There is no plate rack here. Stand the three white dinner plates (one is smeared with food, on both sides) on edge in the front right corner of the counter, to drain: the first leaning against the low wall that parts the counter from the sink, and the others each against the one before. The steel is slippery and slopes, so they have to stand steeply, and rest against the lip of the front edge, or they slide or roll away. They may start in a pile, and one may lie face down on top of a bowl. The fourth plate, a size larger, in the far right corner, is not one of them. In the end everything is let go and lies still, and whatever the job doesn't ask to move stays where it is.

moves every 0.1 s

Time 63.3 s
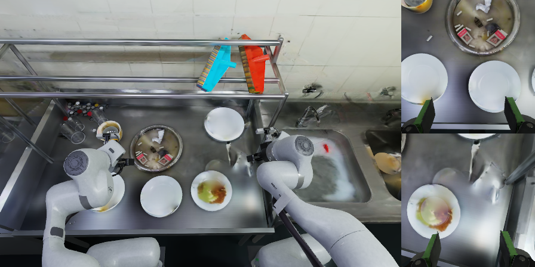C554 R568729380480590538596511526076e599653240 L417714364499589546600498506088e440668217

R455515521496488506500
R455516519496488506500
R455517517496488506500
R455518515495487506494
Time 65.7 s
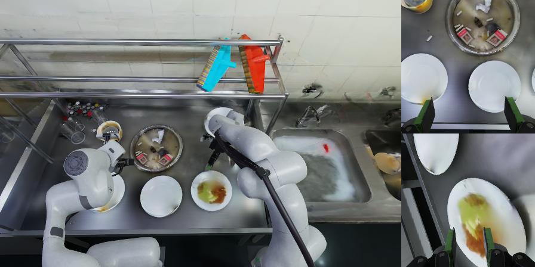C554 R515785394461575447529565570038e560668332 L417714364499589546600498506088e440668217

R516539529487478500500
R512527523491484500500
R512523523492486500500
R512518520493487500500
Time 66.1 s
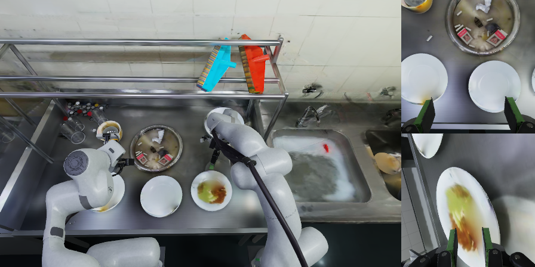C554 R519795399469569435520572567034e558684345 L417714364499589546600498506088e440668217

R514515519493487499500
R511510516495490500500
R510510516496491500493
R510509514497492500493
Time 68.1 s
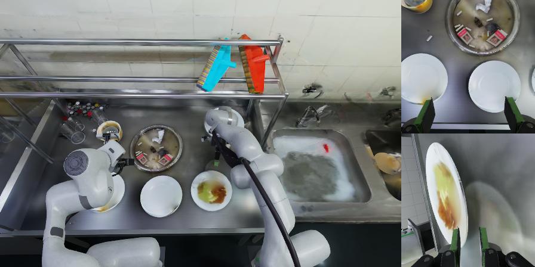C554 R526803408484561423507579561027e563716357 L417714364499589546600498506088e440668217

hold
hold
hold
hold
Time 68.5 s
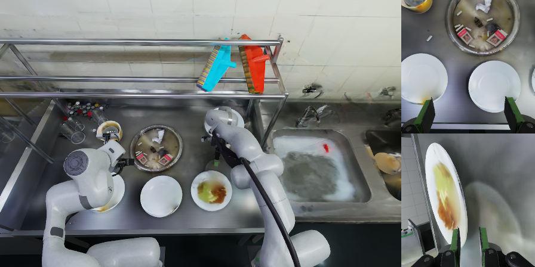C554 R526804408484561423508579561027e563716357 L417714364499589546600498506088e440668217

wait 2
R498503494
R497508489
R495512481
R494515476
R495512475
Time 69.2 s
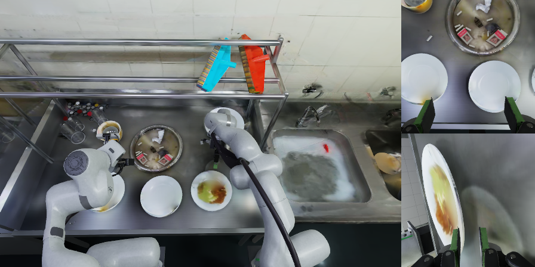C554 R525808405485561422509580560027e561715356 L417714364499589546600498506088e440668217

R496506475
R498501477
R500501479
R501501481
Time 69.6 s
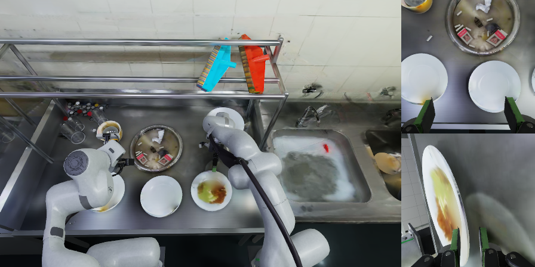C554 R523809401485560422510580560027e559710355 L417714364499589546600498506088e440668217

R502501482
R502502483
R501502483
R501503484
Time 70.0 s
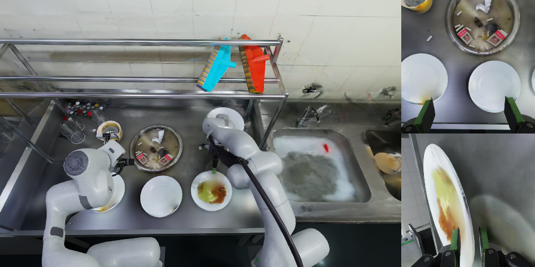C554 R523809397485560421510580559027e558706354 L417714364499589546600498506088e440668217

R501503487
R502502490
R503502492
R503502493
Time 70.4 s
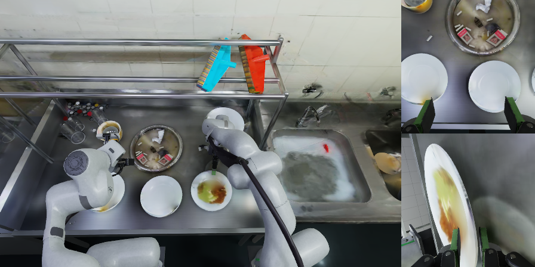C554 R522809396485560421510580559027e557705353 L417714364499589546600498506088e440668217

R503502494
R503502493
R504502492
R505502491
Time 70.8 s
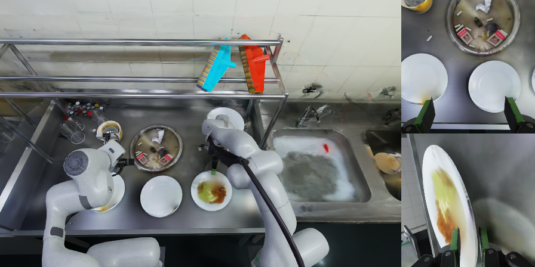C554 R522809396484562423507578562027e557702352 L417714364499589546600498506088e440668217

R505502492
R504502496
R502501499
hold
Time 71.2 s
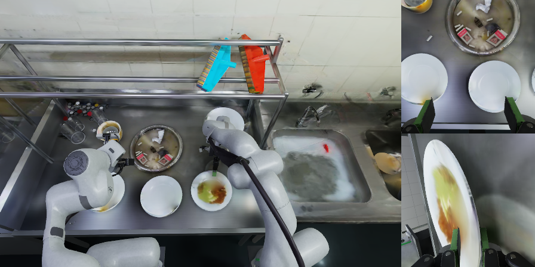C554 R523810394484561423508579561027e557701352 L417714364499589546600498506088e440668217

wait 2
R500501502500500500492
R500502502500500500492
R500501502500500500473
R499501502500500500481
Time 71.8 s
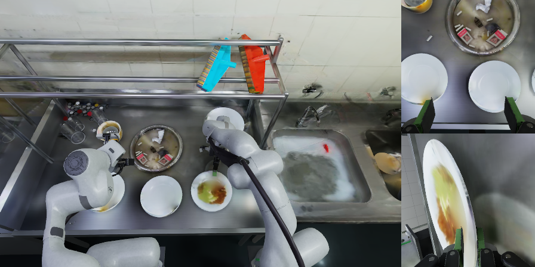C554 R524810394485562423508579561015e557701352 L417714364499589546600498506088e440668217

R499498501500500500482
R498496502500500500490
R498487502500500500490
R498478503500500500490
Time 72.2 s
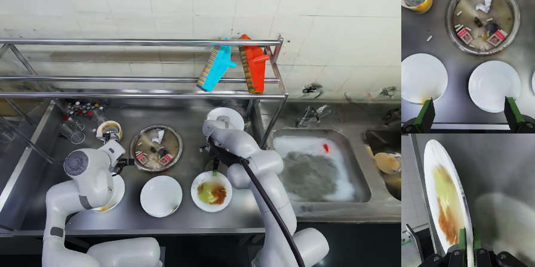C554 R523809394485561422508579561010e557700351 L417714364499589546600498506088e440668217

R499465503
R499455503
R501449502501501499492
R503447499502503498494
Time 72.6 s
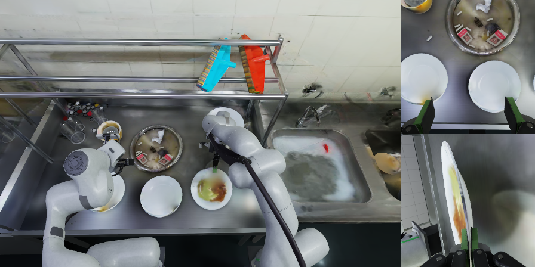C554 R523798395485562423507578562005e558694350 L417714364499589546600498506088e440668217

R510451489505508496495
R515453478507512494495
R520456467510515493495
R522456458511517492495
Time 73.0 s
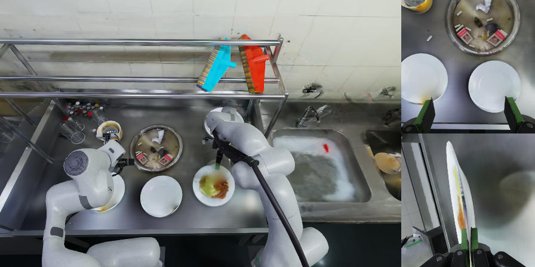C554 R527789395481570431516572568005e560679342 L417714364499589546600498506088e440668217

R522456452512519492495
R522457449512519491495
R521459448512519491495
R520460449512519490495
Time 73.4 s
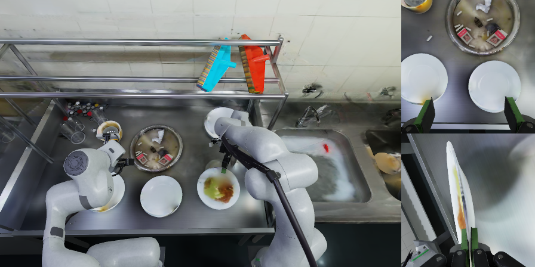C554 R534780386478579443532561572005e565660326 L417714364499589546600498506088e440668217

R520462452512520490495
R519462454512520490495
R520463456512521489495
R520463457512521488495
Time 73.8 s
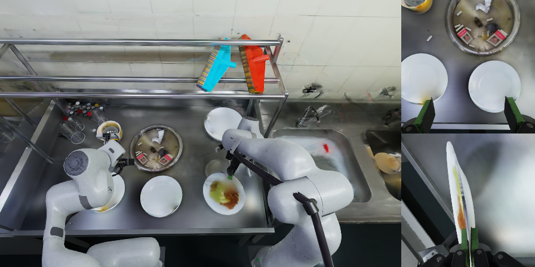C554 R542773374479587456551548571005e577647306 L417714364499589546600498506088e440668217

R521464459512521488495
R521464461512521487495
R522465464513522487495
R523466467513523486495
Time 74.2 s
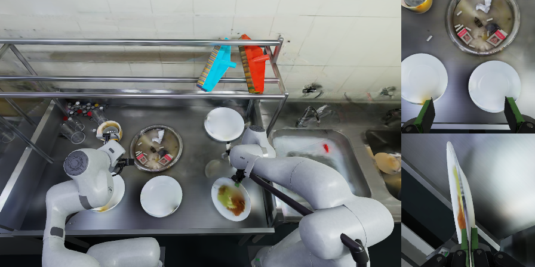C554 R550766360487594470572530563005e592642283 L417714364499589546600498506088e440668217

R526468476512523485495
R528469485512523484495
R529472497511524482495
R529474505509524481495
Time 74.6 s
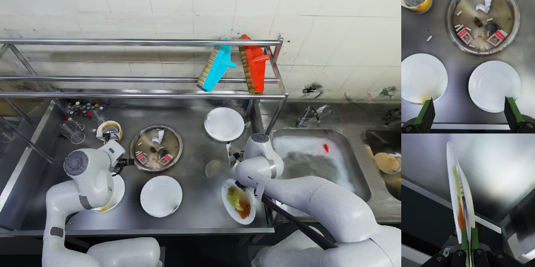C554 R557761354498598481586511549005e599643268 L417714364499589546600498506088e440668217

R530477506507524481495
R532480505506523480495
R535484497504522481495
R538487489503522481495
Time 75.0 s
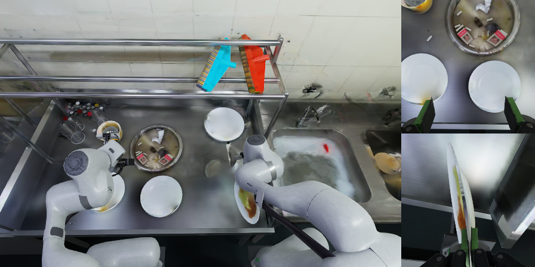C554 R566759353513598483595493531005e598644263 L417714364499589546600498506088e440668217

R537490482503519483495
R534491480503516486495
R529491481504513489495
R520488488504510492495
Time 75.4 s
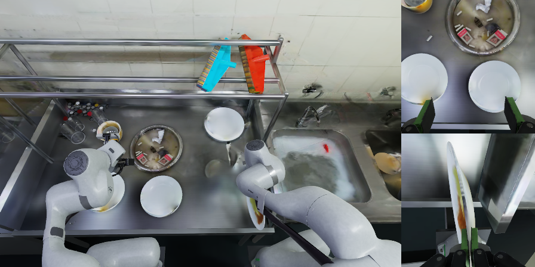C554 R574761347523595480596481519005e597644260 L417714364499589546600498506088e440668217

R517488491504508493495
R515487493504507494495
R515487494504507494495
R515487496504506494495
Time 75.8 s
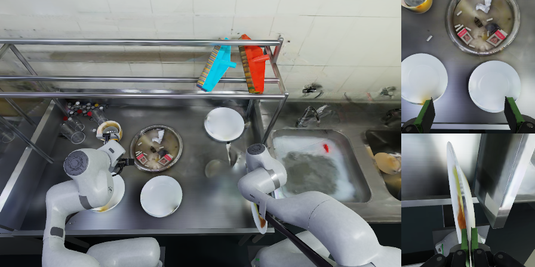C554 R577763343525595479596478515005e597645257 L417714364499589546600498506088e440668217

R514487497504506495495
R513487497504506495495
R513487497504506495495
R513486498504506494495
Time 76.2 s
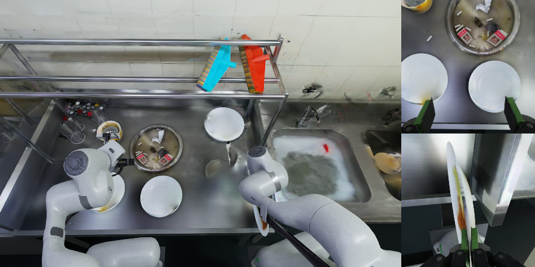C554 R579764341526594479596476513005e597646255 L417714364499589546600498506088e440668217

R511485500504505495495
R509484502504504496495
R508484504504504496495
R507484505504504496495
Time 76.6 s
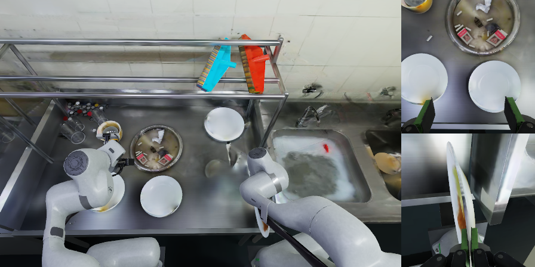C554 R580764340527594478596475512005e597646253 L417714364499589546600498506088e440668217

R507484505503504496495
R507484505503503497495
R506484505503503497495
R503487505503502498495
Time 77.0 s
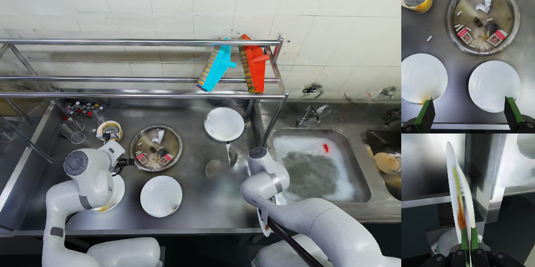C554 R582761340529594480596472509005e597647251 L417714364499589546600498506088e440668217

R501491504
R499497503
hold
R499503501
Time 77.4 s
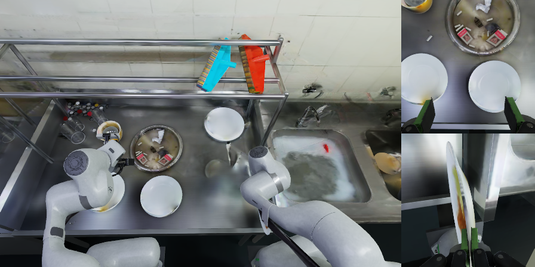C554 R582759341529594482596472508005e597648249 L417714364499589546600498506088e440668217

R499503501
R499503501
R499503501
R499503501
R499503501
R499502501
R499502501
R499501502
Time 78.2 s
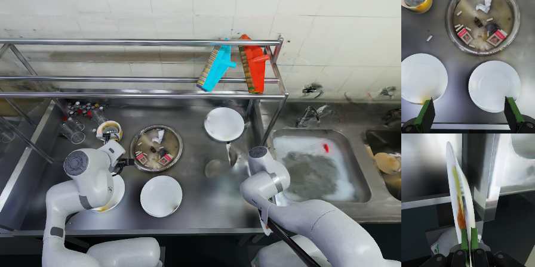C554 R582760341530593480595471508005e597647250 L417714364499589546600498506088e440668217

R499500502
R499499502
hold
hold
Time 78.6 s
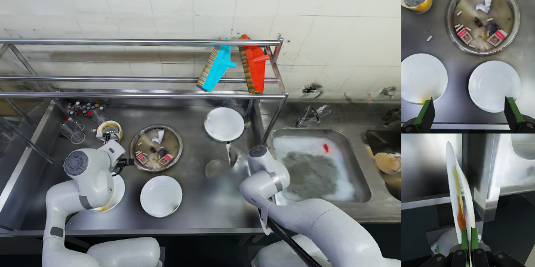C554 R582760341530593480595471508005e597647251 L417714364499589546600498506088e440668217

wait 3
R506505499500500502495
R513509498500501503495
R519513497500502503495
R522516496499502504495
R520515495499501503495
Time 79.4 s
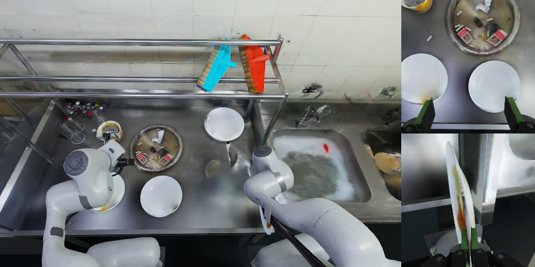C554 R586762342527594480596473505005e597647251 L417714364499589546600498506088e440668217

R517514495499501503495
R513512495
R511511495
R509509496
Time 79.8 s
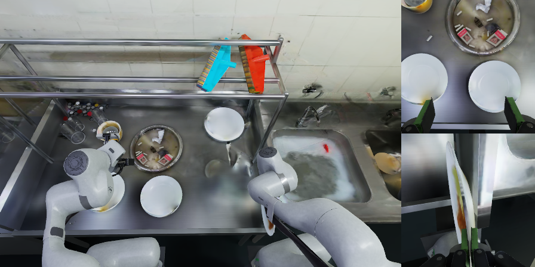C554 R590764341526594479597474504005e597647251 L417714364499589546600498506088e440668217

R507510495500500502495
R505511495
R504512495
R503513494
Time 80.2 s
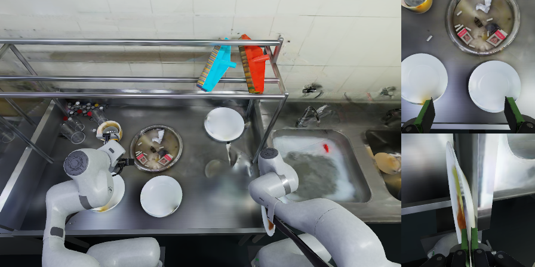C554 R590766341525595479597475503005e597647251 L417714364499589546600498506088e440668217

R503511495
R503508495
R503506496
R504505497
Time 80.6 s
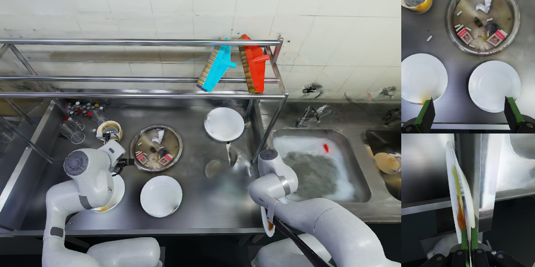C554 R590767341525595479597475504005e596647252 L417714364499589546600498506088e440668217

R504504497
R504504497
R503504497
R502503497
R501501498
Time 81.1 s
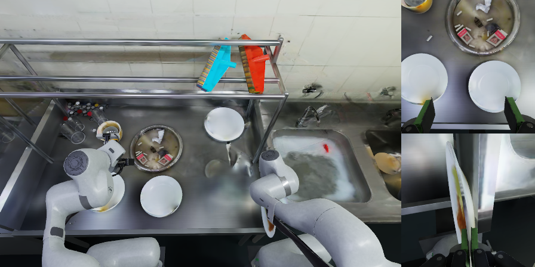C554 R591768340524595479597476504005e596647252 L417714364499589546600498506088e440668217

hold
hold
hold
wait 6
R499501498500500500514
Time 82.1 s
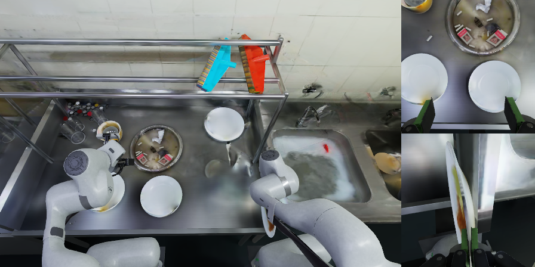C554 R591768340525595479597476504005e596647252 L417714364499589546600498506088e440668217

R499500498500500500506
R500500499500500500514
R501499500
R502496502501500501517
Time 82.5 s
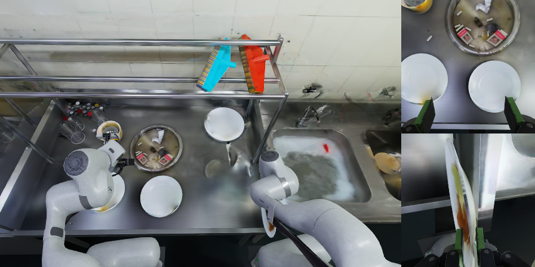C554 R591769339525594478597476504019e596647251 L417714364499589546600498506088e440668217

R503495503501500501511
R502490504501500501510
R500487504
R498481505
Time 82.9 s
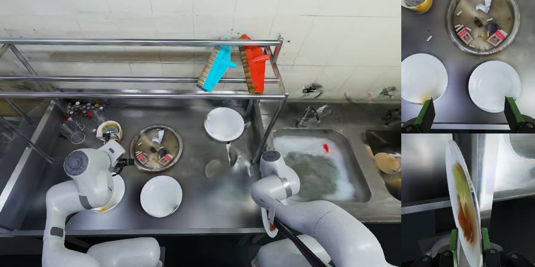C554 R592768340524595480597476504029e596648250 L417714364499589546600498506088e440668217

R497477505
R495469507
R492463508
R489456510
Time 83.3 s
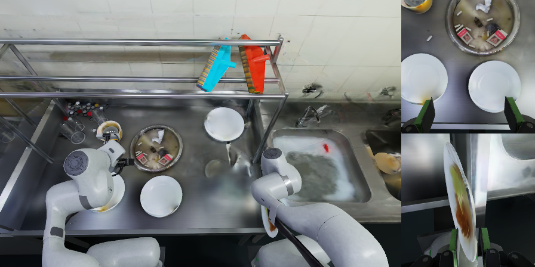C554 R592762341525595481597475504029e596649247 L417714364499589546600498506088e440668217

R485452511
R476465515498499504500
R468480518498497506500
R460497520498496508500
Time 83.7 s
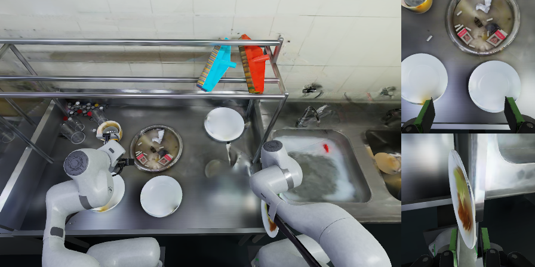C554 R588753345524596483597477505029e597649246 L417714364499589546600498506088e440668217

R456509522498496510500
R452517525498497511500
R451521526497497512500
R450522526497497512500
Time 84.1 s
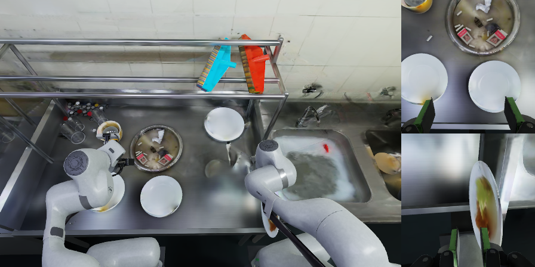C554 R579756349516598487598485509029e597648250 L417714364499589546600498506088e440668217

R450522526497497513500
R449521525497497514500
R449521524497498514500
R449521522497498515500
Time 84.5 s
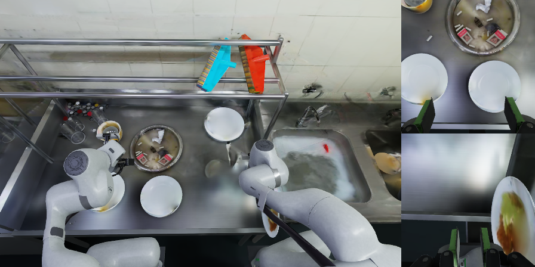C554 R565763354503599489599499513029e596645259 L417714364499589546600498506088e440668217

R449521521497498515500
R449522521497498515500
R449523521497498514500
R449524521497498514500
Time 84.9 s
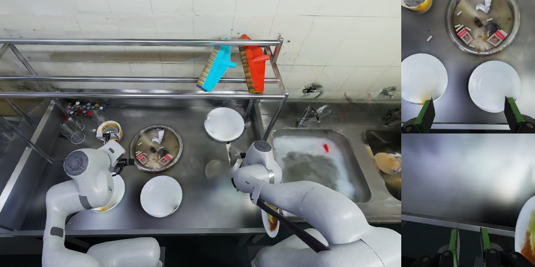C554 R552768358488599490598513516029e595643268 L417714364499589546600498506088e440668217

R449525520497498514500
R449525520497498514500
R450526520497499514500
R450527520497499514500
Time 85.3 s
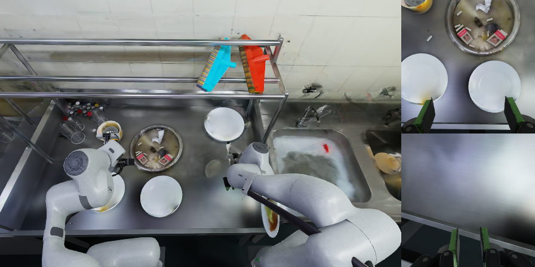C554 R539774360473596490594528519029e592642278 L417714364499589546600498506088e440668217

R450528520497498513500
R450530520497498513500
R450531520497498513500
R450532520498499514500
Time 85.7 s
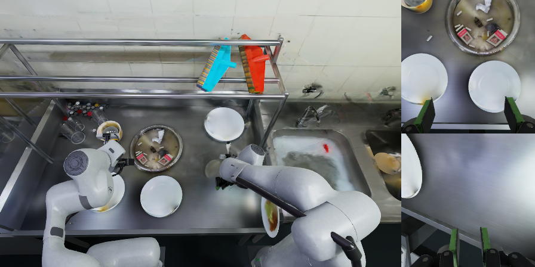C554 R526779363459590488588543521029e585642289 L417714364499589546600498506088e440668217

R451533520498499514500
R451534520498499514500
R451535519498498514500
R448536517498498514500
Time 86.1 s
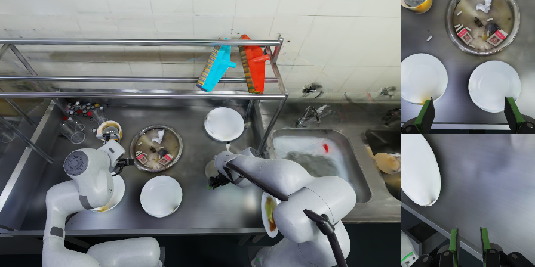C554 R515785366445583488580556523029e576645299 L417714364499589546600498506088e440668217

R446536515497498515500
R446537514497498516500
R447538514497498517500
R460531514497498513500
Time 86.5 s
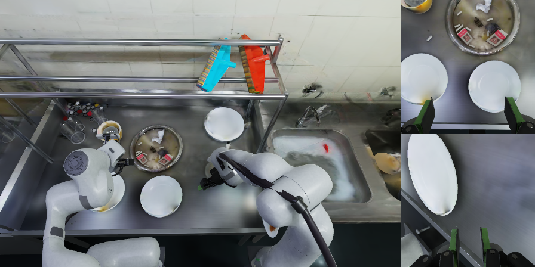C554 R502792367434574486570567525029e567650309 L417714364499589546600498506088e440668217

R464531514497499513500
R466528514497500513500
R466526512498500513500
R473523510498500510500
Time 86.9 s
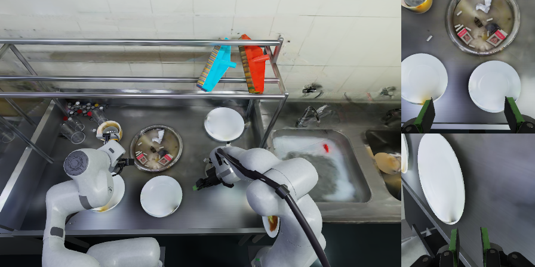C554 R496797368427566485562574525029e563655317 L417714364499589546600498506088e440668217

R475522509497500509500
R476520508497500508500
R477519508497500508500
R478519508498501508500
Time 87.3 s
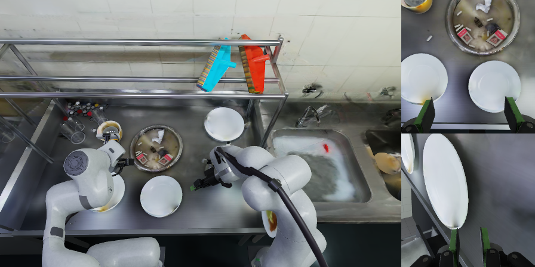C554 R492800369423562483557578526029e560659321 L417714364499589546600498506088e440668217

R480520507498501507500
R481520506498501507500
R481519506497501507500
R481519506497501506500
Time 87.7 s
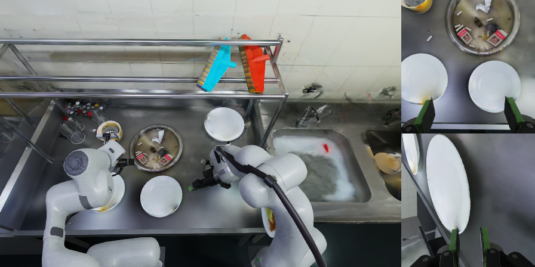C554 R489802369420558483553581526029e559661324 L417714364499589546600498506088e440668217

R484517506498501505500
R486515506498501504500
R488513505498501503500
R489512505498501503500
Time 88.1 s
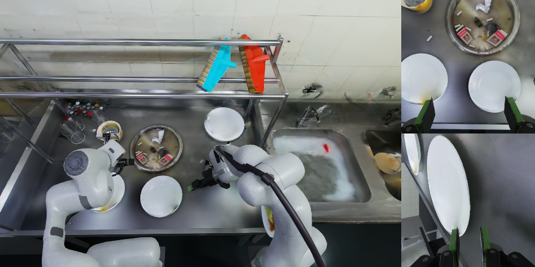C554 R488803370420557483552581526029e558663326 L417714364499589546600498506088e440668217

R490512505498501503500
R490512504497501503500
R492513503498501502500
R495512502
